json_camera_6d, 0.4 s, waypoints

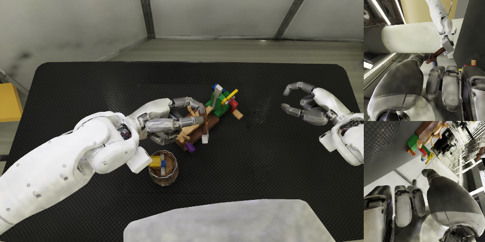R 303 -61 735, -82 -6 57, -32 86 -38, 30, tips -41 -78 199, -37 -113 198, -18 -77 99, 1 -78 93, 19 -85 82. L 44 -9 556, 98 15 -8, 14 -41 90, 14, tips -43 87 193, -43 109 194, -21 74 101, -1 77 95, 18 83 84. Camera 786, 0 -42 -91
{"right": {"position": [0.303, -0.061, 0.735], "rotation": [0.468, 0.499, 0.730, -0.324, 0.865, -0.384], "gripper": 0.030, "thumb": [-0.041, -0.078, 0.199], "index": [-0.037, -0.113, 0.198], "middle": [-0.018, -0.077, 0.099], "ring": [0.001, -0.078, 0.093], "little": [0.019, -0.085, 0.082]}, "left": {"position": [0.044, -0.009, 0.556], "rotation": [-0.104, 0.899, 0.426, 0.139, -0.411, 0.901], "gripper": 0.014, "thumb": [-0.043, 0.087, 0.193], "index": [-0.043, 0.109, 0.194], "middle": [-0.021, 0.074, 0.101], "ring": [-0.001, 0.077, 0.095], "little": [0.018, 0.083, 0.084]}}

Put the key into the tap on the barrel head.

{"right": {"position": [0.303, -0.061, 0.735], "rotation": [0.468, 0.500, 0.729, -0.325, 0.864, -0.384], "gripper": 0.032, "thumb": [-0.041, -0.078, 0.199], "index": [-0.037, -0.112, 0.198], "middle": [-0.018, -0.077, 0.099], "ring": [0.001, -0.078, 0.093], "little": [0.019, -0.085, 0.082]}, "left": {"position": [0.055, -0.027, 0.586], "rotation": [0.222, 0.971, 0.093, 0.211, -0.141, 0.967], "gripper": 0.000, "thumb": [-0.043, 0.086, 0.193], "index": [-0.043, 0.109, 0.194], "middle": [-0.021, 0.074, 0.101], "ring": [-0.001, 0.077, 0.095], "little": [0.018, 0.083, 0.084]}}
